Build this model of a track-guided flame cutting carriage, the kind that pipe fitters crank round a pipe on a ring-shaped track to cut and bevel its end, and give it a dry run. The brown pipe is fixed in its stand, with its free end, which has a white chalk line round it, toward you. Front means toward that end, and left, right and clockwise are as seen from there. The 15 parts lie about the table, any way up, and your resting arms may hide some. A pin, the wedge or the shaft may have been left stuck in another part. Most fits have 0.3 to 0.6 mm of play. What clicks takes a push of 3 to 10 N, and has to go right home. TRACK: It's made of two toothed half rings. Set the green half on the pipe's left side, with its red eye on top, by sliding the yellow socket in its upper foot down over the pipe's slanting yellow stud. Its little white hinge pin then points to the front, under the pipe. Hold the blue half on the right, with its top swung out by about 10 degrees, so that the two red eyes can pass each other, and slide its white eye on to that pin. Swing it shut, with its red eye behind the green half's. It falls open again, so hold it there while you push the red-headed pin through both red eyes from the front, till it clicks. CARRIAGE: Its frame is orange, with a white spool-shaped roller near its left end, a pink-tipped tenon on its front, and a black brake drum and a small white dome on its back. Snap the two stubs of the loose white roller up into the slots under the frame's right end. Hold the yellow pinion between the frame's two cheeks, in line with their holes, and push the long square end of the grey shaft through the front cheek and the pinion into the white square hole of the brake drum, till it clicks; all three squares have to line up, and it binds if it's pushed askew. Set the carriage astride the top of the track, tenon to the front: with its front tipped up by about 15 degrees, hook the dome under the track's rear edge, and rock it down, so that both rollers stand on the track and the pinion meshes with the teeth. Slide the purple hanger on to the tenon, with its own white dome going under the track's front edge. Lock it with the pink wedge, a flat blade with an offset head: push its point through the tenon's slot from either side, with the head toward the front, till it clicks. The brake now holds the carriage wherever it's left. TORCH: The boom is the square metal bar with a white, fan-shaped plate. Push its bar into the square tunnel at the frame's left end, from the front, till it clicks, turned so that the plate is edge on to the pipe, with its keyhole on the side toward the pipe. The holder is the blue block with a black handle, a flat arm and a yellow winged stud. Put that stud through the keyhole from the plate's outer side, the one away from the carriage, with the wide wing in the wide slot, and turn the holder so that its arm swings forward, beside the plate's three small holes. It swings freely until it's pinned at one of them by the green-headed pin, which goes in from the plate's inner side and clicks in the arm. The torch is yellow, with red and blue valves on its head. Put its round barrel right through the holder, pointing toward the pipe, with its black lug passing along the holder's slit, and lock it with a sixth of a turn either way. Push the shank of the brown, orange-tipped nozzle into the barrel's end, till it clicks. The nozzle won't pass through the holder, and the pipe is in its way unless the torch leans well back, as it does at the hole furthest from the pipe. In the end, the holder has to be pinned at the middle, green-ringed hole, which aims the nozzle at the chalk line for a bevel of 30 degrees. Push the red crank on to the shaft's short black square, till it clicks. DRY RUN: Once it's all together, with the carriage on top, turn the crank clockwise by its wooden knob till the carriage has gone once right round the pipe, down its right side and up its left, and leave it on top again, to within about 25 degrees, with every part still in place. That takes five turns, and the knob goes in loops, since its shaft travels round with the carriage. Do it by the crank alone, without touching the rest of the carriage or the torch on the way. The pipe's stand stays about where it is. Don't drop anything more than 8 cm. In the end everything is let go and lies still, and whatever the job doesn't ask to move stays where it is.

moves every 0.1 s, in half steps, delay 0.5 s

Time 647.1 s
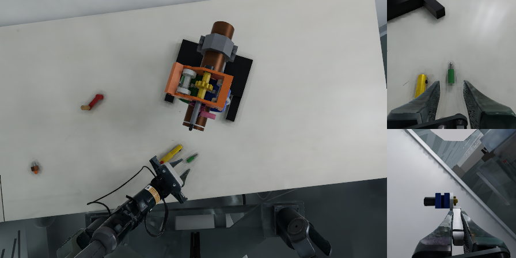C588 R645556245570488571555572458012 L490668224557569543560501420038

R499464462530502530490
R487462467534496534490
R475464477534492537490
R459476499530482535490
R450488513525478537490
